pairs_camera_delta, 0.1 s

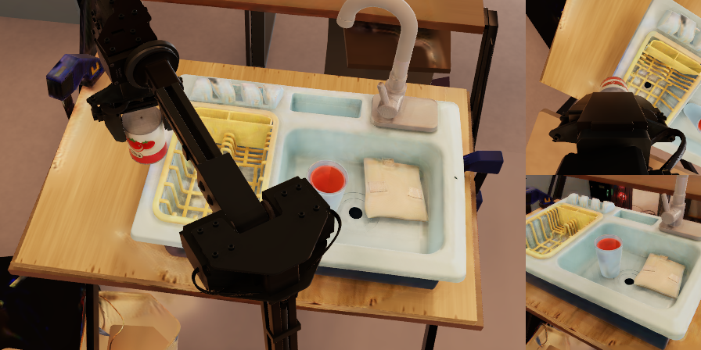R -135 -60 728, -2 56 83, 95 -25 20, 44. Camera 744, 0 -58 -82

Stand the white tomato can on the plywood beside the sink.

position x=-28 y=-11 z=+3 rotation rx=-0.5 ry=+0.6 rz=+0.2 grip=-44
